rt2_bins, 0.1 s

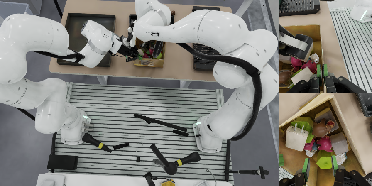R 406 -28 93, -11 -14 -98, 87 -50 -2, 43. L 343 30 95, -6 -76 -64, -100 7 0, 3. Camera -203 7 988, 34 1 -94, 5 -100 0

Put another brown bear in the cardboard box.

0 134 126 136 129 128 123 120 128 128 128 128 128 128 255
